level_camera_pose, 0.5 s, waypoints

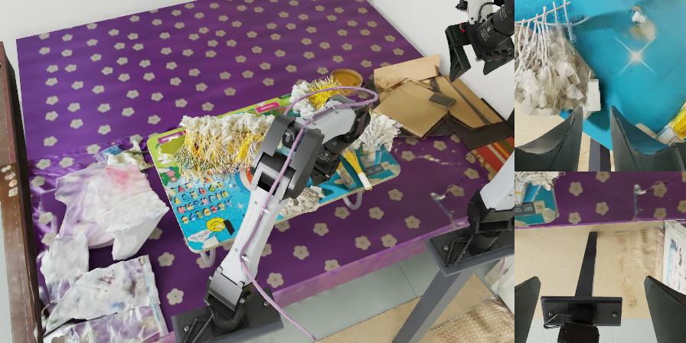R 482 675 836, -15 90 41, 95 2 31, 87. L 149 930 728, -38 91 18, 43 0 90, 22. Camera 977, 0 78 63, 100 0 0
R621669459485590541595502531087 L537733432462591518543500590022

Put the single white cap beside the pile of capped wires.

L538739431461591518544501590022
